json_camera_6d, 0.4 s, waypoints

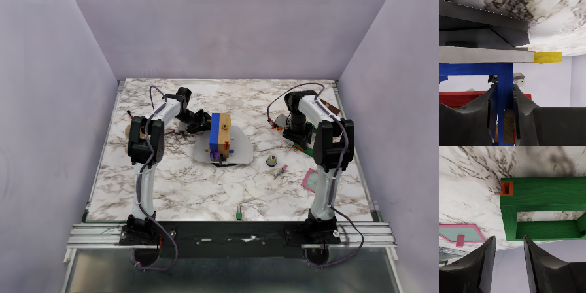R 367 -11 1041, 22 60 77, 53 -73 42, 35. L -23 -87 1062, 69 38 61, 4 -87 49, 16. Camera 951, 1 -50 -87
{"right": {"position": [0.367, -0.011, 1.041], "rotation": [-0.816, -0.320, 0.481, 0.535, -0.735, 0.418], "gripper": 0.035}, "left": {"position": [-0.023, -0.087, 1.062], "rotation": [-0.721, 0.314, 0.618, 0.042, -0.871, 0.490], "gripper": 0.016}}

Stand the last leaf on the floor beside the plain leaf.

{"right": {"position": [0.373, 0.002, 1.059], "rotation": [-0.818, -0.318, 0.479, 0.531, -0.738, 0.417], "gripper": 0.036}, "left": {"position": [-0.023, -0.087, 1.062], "rotation": [-0.721, 0.314, 0.618, 0.041, -0.870, 0.491], "gripper": 0.000}}
